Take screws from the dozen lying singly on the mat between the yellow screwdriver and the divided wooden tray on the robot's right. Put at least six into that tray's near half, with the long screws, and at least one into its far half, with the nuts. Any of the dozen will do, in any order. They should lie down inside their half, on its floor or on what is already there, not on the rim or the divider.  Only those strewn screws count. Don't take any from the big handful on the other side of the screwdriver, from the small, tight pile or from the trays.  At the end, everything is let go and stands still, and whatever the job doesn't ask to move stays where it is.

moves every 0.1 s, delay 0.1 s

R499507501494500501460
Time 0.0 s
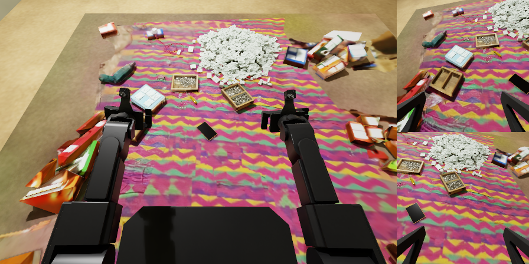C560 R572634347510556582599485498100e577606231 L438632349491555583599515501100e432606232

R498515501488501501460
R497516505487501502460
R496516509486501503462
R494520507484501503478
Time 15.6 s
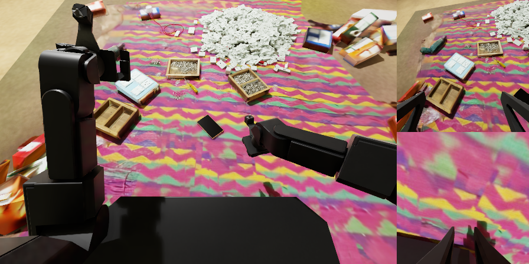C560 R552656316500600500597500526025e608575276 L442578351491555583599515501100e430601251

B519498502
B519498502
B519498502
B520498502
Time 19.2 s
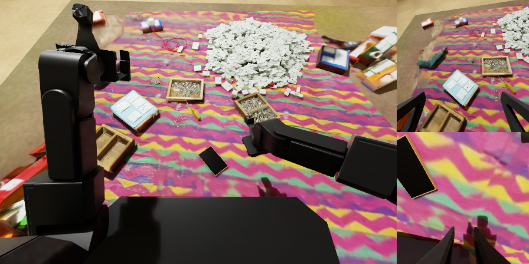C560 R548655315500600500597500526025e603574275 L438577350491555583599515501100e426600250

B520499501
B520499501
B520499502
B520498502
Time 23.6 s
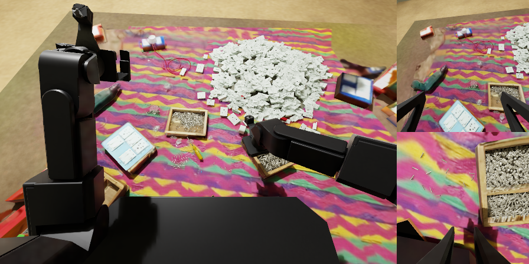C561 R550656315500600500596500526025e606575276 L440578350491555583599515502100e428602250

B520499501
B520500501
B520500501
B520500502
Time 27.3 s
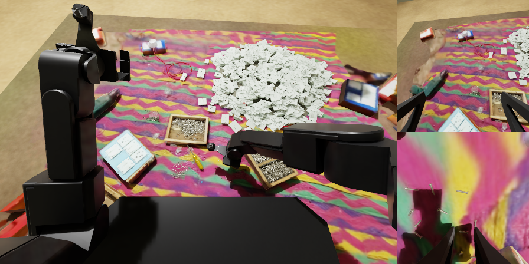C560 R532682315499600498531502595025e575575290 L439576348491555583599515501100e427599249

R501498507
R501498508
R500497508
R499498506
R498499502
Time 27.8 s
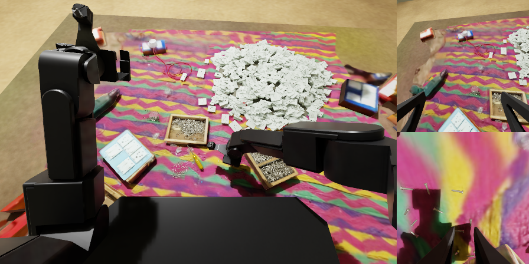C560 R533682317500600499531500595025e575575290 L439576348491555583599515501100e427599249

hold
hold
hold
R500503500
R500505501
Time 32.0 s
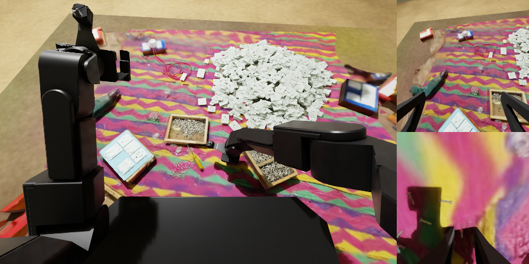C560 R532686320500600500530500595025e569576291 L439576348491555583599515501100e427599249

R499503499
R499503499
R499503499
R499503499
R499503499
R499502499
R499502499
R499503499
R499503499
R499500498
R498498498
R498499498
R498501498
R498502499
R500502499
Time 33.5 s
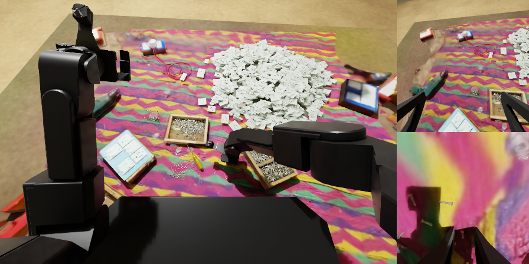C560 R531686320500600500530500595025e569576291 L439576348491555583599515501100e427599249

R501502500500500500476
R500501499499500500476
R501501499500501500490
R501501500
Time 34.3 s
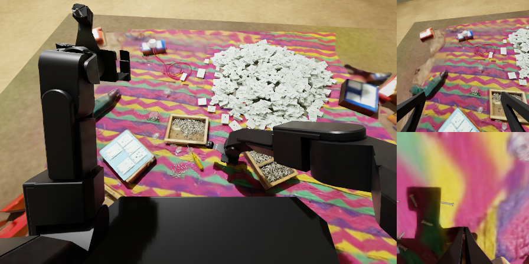C560 R531686320500600501530499595003e569576291 L439576348491555583599515501100e427599249

R503480498499496501499
R507470500500494501499
R521466499501492502499
R530462502502489503499
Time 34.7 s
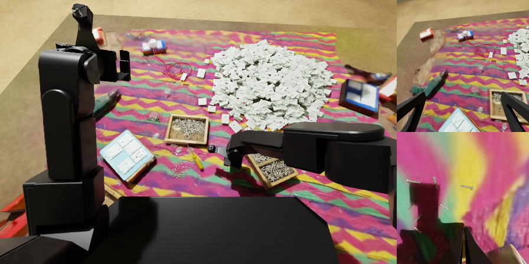C560 R534681314501600497525502597003e578574290 L439576348491555583599515501100e427599249

R538471501503489501499
R537482497502491500499
R531488492501492501499
R517489500502495501499
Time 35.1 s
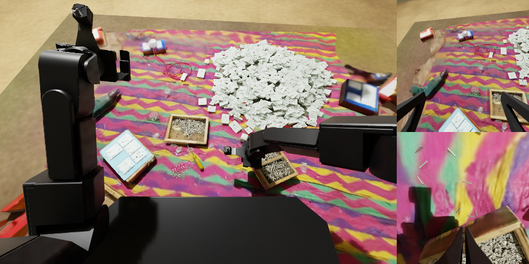C560 R549674310500600498513502599003e593566289 L439576348491555583599515501100e427599249

R522490502502495500499
R527491502502493500499
R534492499501493500499
R529493503502496499499
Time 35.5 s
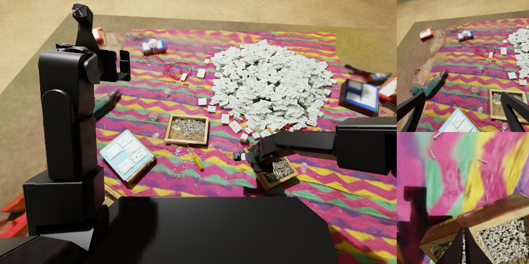C560 R557673306499600498504502600003e600563287 L439576348491555583599515501100e427599249

R521495504502497499499
R513496504502495501499
R514497504502495500498
R517497505502497499499
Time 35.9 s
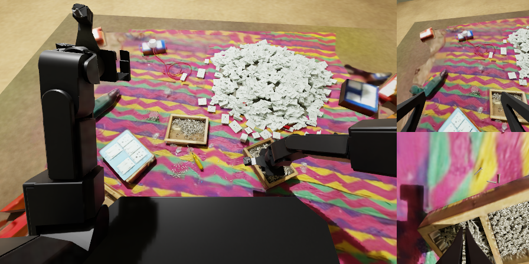C560 R565674304499600498499502600003e604562285 L439576348491555583599515501100e427599249

R515497506
R510498508501498499499
R507501508
R506502509502498499499
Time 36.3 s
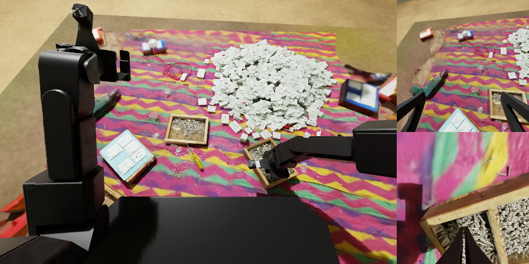C560 R568675302499600498496502600003e605561284 L439576348491555583599515501100e427599249

R508503509
R505504507
R503502508
R500499508
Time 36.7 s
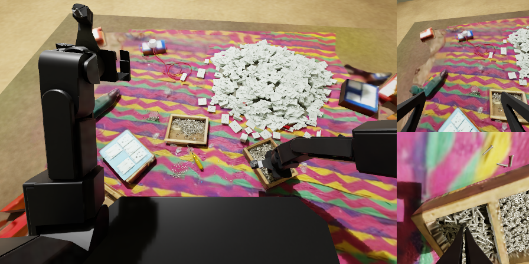C560 R571676303500600499495501600003e605561285 L439576348491555583599515501100e427599249

R500498507
R500498507
R500498507
R500498507
R499499505
R499500503
R500500502
R500500502
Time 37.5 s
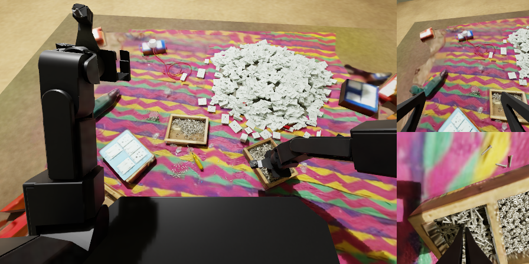C560 R571677304500600499495501600003e604561285 L439576348491555583599515501100e427599249

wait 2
R500499501500499500515
R500498502500499500515
R500497502500500501511
R499496503
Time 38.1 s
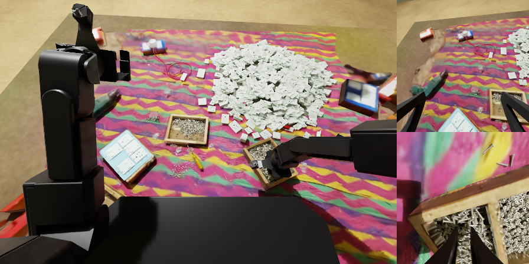C560 R571677304500600499494501600016e604561285 L439576348491555583599515501100e427599249

R497490501501498500510
R494485500501495500510
R479484496500492502505
R473487493499491501500
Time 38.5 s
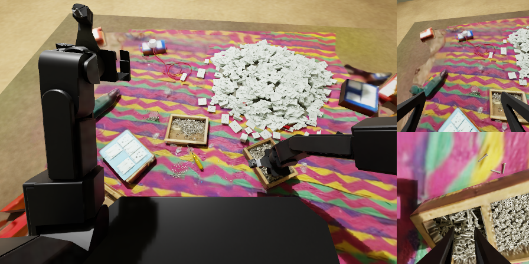C560 R568674305500600500490500599025e604560286 L439576348491555583599515501100e427599249

R465493489499491501500
R459497490500491502500
R458498491500492503500
R461501489499493502500
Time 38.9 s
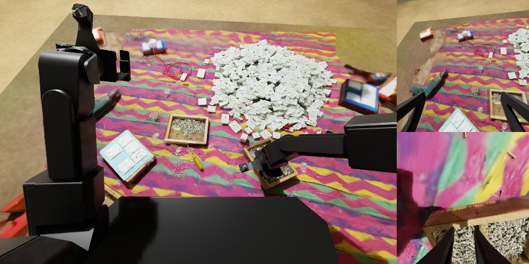C560 R558671302501600500479500598025e601560288 L439576348491555583599515501100e427599249

R464503488499493501500
R467504488499494501500
R467508488499493502500
R472512487499493501500
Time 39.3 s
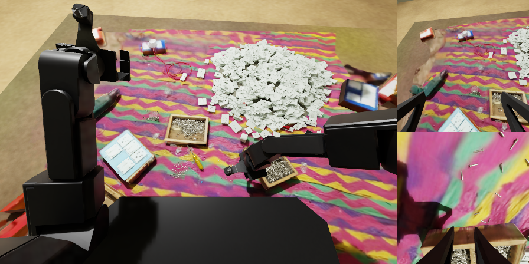C560 R544671301500600501470499595025e592563291 L439576348491555583599515501100e427599249

R474514485498495500500
R485513487498497500500
R495515490498497499500
R500517492499497499500
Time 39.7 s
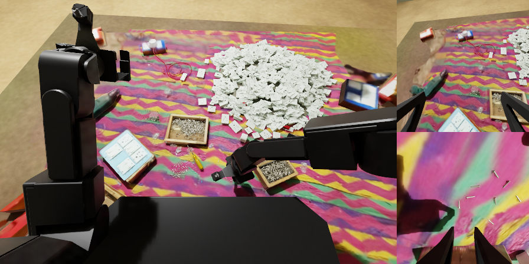C560 R534674299499600501463498593025e585567293 L439576348491555583599515501100e427599249

R500518491
R497515488498498500500
R498513490
R500509493
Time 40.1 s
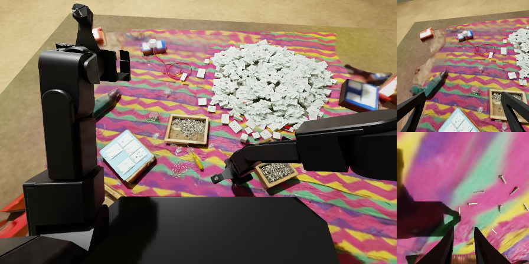C560 R534678299499600501460498592025e581569293 L439576348491555583599515501100e427599249

R501510492498499499500
R501512491
R501513491499498499500
R501511490
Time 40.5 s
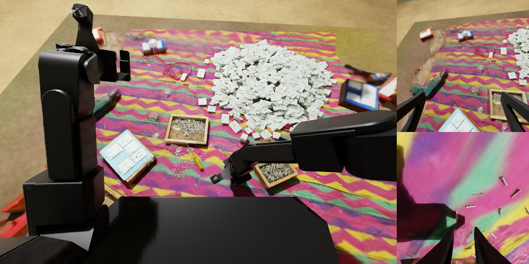C560 R534681300500600502459498591025e579570293 L439576348491555583599515501100e427599249

R501508490
R501506491
R501505491
R500504491
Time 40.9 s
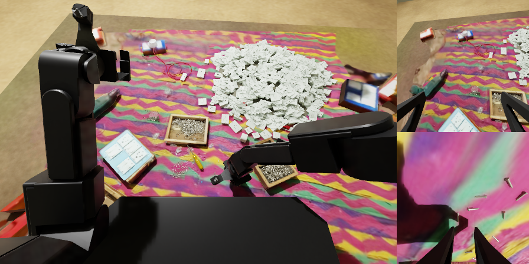C560 R534682299500600502458499591025e578571292 L439576348491555583599515501100e427599249

R500504491
R500504491
R500504492
R500502495
R500501498
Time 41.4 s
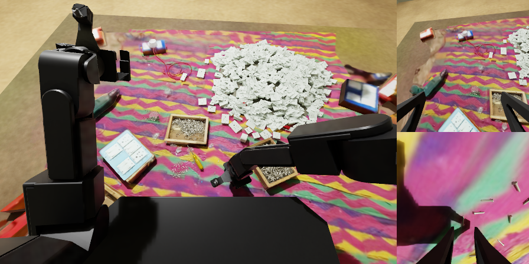C560 R534683297500600500458500591025e578571292 L439576348491555583599515501100e427599249

hold
hold
R500503499
R500505500
R500507499
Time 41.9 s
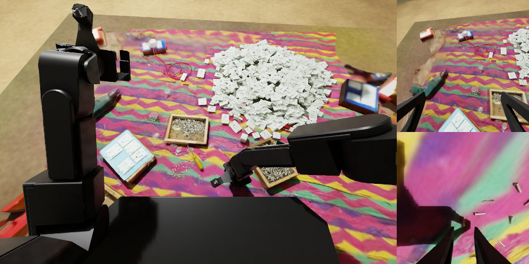C560 R534683297500600500458500591025e578572292 L439576348491555583599515501100e427599249

R501507500
R501506501
R501505502
R500504502500500500475
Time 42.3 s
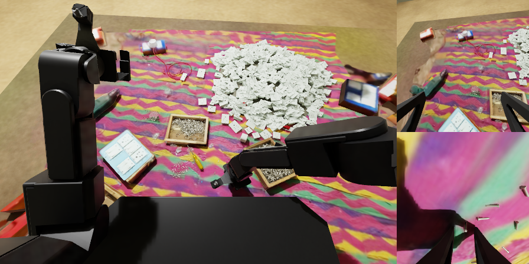C560 R534685297500600500458500591025e576573291 L439576348491555583599515501100e427599249

R500503501500500500475
R501502501500500500490
hold
hold
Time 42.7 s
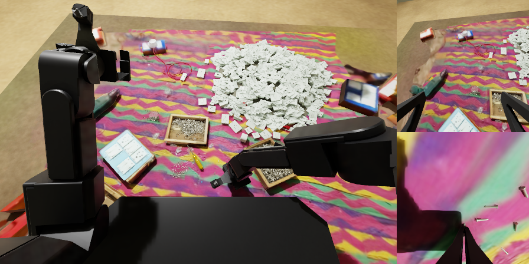C560 R534686297500600500457500590003e576573291 L439576348491555583599515501100e427599249

R501501501
R501496501
R501492500
R504481502500498500499e518490502
R506471503500496501499
R522467510501494502499
R534465517502491501499
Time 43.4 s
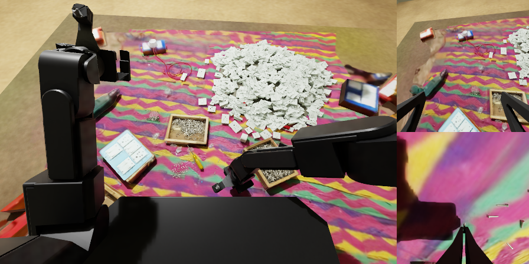C560 R536681293500600497452502588003e581570291 L439576348491555583599515501100e427599249

R540473518503492500499
R539484510501493500499
R536491505500494500499
R536492508501494500499e525487494
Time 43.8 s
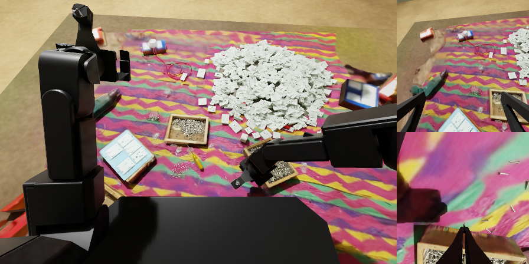C560 R550673296500600499442501582003e593561293 L439576348491555583599515501100e427599249

R539492512502494500499e525487493
R535494512501497500498
R522494510
R517497513502497500499e510496496
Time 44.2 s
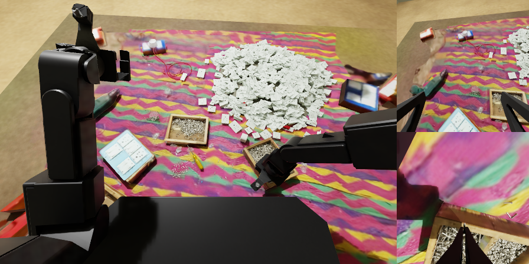C560 R564672297500600498436502576003e601558290 L439576348491555583599515501100e427599249

R518500512502497500499e511498494
R519501509502501500499
R519504504501499499499
R517504502
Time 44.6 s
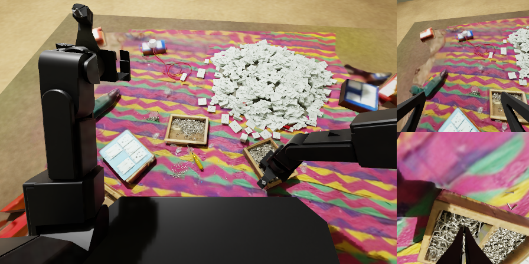C560 R567672300499600500431499572003e603557289 L439576348491555583599515501100e427599249

R513505501
R512507502500500499499
R511508501e503508493
R509509500500500498499e503509493
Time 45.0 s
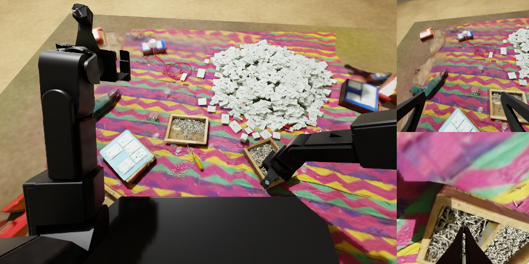C560 R570674301499600500429499570003e603557289 L439576348491555583599515501100e427599249

R503508500
R505503504
R504500506
R503499505
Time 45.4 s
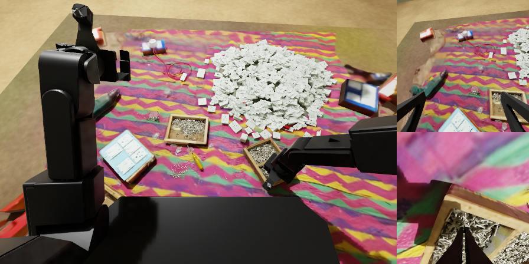C560 R572676299500600499429501570003e603559287 L439576348491555583599515501100e427599249

R502499505
R502499505
R502499505
R501499504
R501500503
R501500502
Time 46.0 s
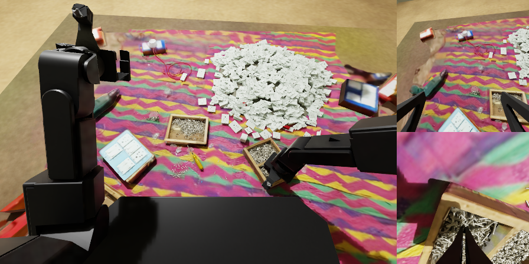C560 R572676300500600500429500571003e603559287 L439576348491555583599515501100e427599249

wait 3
R499499501500499500515
R500499501500499500515
R499498500500500501512
R499498499
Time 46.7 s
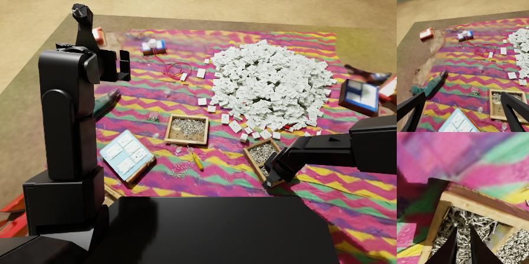C560 R572676300500600500429500571016e603559287 L439576348491555583599515501100e427599249

R497491500500498500510
R495485502500496500509
R480484508500494501505
R468487517501492501500
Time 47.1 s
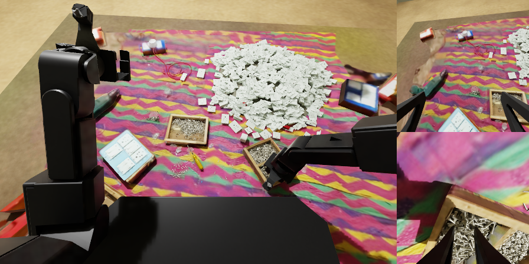C560 R571674300500600498428501569025e603558288 L439576348491555583599515501100e427599249

R473493512501494501500
R466496511501494502500
R468498511500495500500
R465497516501495500500
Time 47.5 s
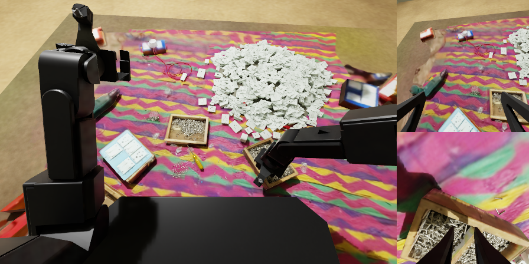C560 R562672303500600499423501564025e598558292 L439576348491555583599515501100e427599249

R459497519501494501500
R463497519501495500500
R467498519501496500500
R467500518501495500500
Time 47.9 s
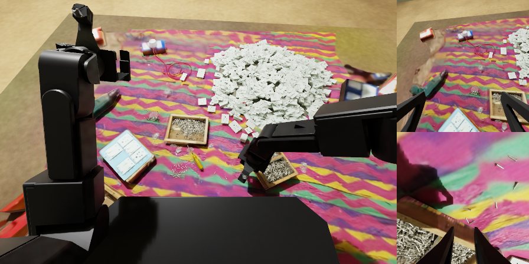C560 R547672307499600499418500557025e586560297 L439576348491555583599515501100e427599249

R466500518501495499500
R467500520502495499500
R468504520502494499500
R473508518501495499500
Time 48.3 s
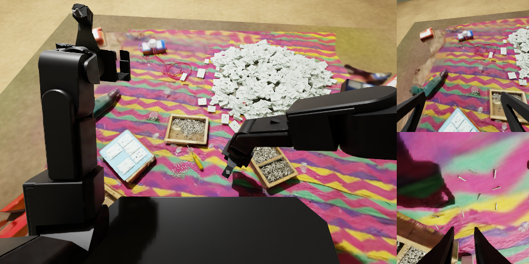C560 R532672312498600498414499552025e573561300 L439576348491555583599515501100e427599249

R476509516502496498500
R486507512502497498500
R493511506e485510495
R498514505501498499500e488512493
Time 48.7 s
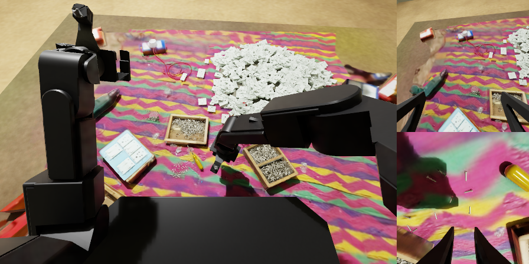C560 R523674318499600501411499546025e561563301 L439576348491555583599515501100e427599249

R496517498499500500500
R493515495499498499500
R494512497
R498508498500498499500
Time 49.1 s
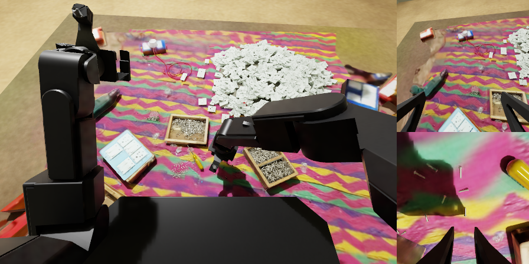C560 R522679320499600501411499545025e556566299 L439576348491555583599515501100e427599249

R502509496
R502510496e498510493
R500512494499498499500e496512492
R496512491
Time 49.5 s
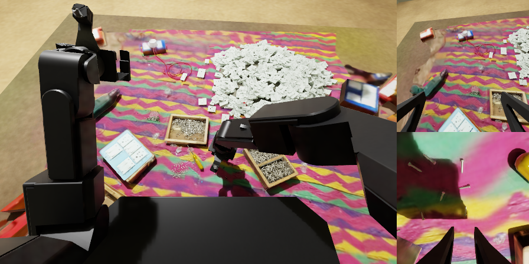C560 R523681321501600502410500543025e554568298 L439576348491555583599515501100e427599249

R496508495
R496503498
R498502497
R498502497
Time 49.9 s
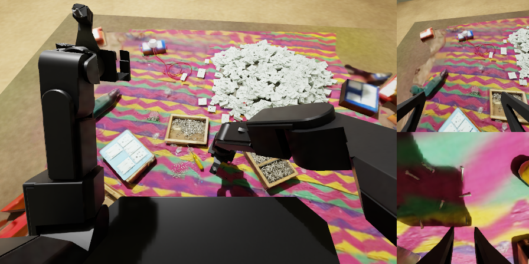C560 R522683320501600501410500543025e553570297 L439576348491555583599515501100e427599249

R498502496
R498502497
R498502497
R498502497
R499502497
R500502498
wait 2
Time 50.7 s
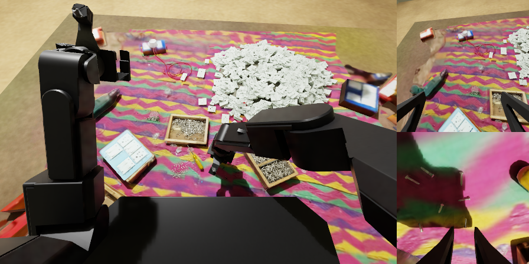C560 R522683319500600500410500543025e553570296 L439576348491555583599515501100e427599249

hold
R500503501
R500505500
R500506500
R501506499
R502505500
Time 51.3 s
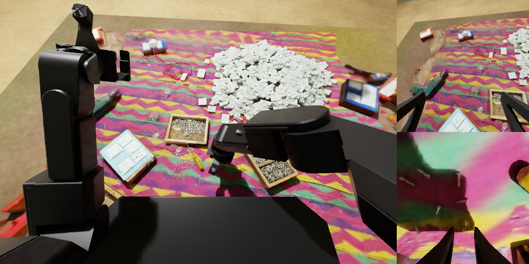C560 R521685319500600500410500543025e551571296 L439576348491555583599515501100e427599249

R502504500
R501503500500499500475
R501502500500499500475
R501501500500500500489
